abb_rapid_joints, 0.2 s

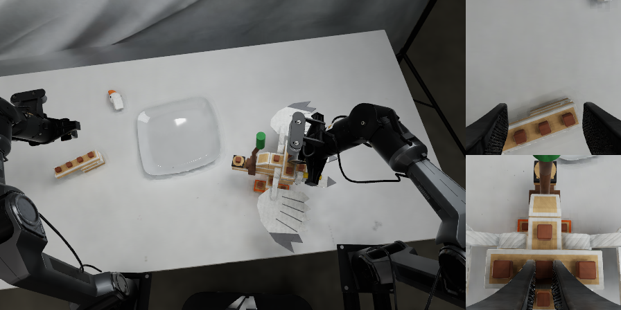R joints 11 79 -53 30 59 -75, 248 -149 175, 14 48 -87, 96 -29 0, 13. L joints 29 107 -83 -9 56 24, 402 430 142, 31 -3 -95, 3 -100 4, 56. Camera -20 -13 840, 40 1 -92, -11 -99 -6
T_ROB_R: MoveAbsJ [11.3,78.8,-53.0,30.2,58.7,-74.5], vmax, fine, tool0;
T_ROB_R: g_MoveTo 12.7;
T_ROB_L: MoveAbsJ [28.8,106.7,-82.8,-9.0,55.9,24.0], vmax, fine, tool0;
T_ROB_L: g_MoveTo 55.7;

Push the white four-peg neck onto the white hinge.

T_ROB_R: MoveAbsJ [11.0,77.7,-51.6,31.4,57.1,-75.8], vmax, fine, tool0;
T_ROB_R: g_MoveTo 0.0;
T_ROB_L: MoveAbsJ [30.7,107.9,-83.6,-12.4,57.9,39.9], vmax, fine, tool0;
